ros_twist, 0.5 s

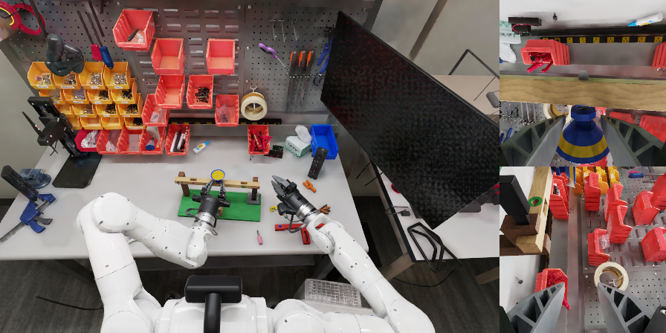R 511 -186 221, 78 62 0, 2 -3 100, 31. L 516 46 192, 99 -17 0, 17 99 -1, 32. Camera -81 -61 1046, 62 -2 -78, 0 -100 3

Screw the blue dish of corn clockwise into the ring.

right_twist: {linear: {x: 0.000, y: 0.000, z: 0.000}, angular: {x: 0.00, y: 0.00, z: 0.00}}
right_gripper: {position: 0.031}
left_twist: {linear: {x: -0.055, y: -0.011, z: 0.111}, angular: {x: -0.09, y: 0.38, z: 0.35}}
left_gripper: {position: 0.075}
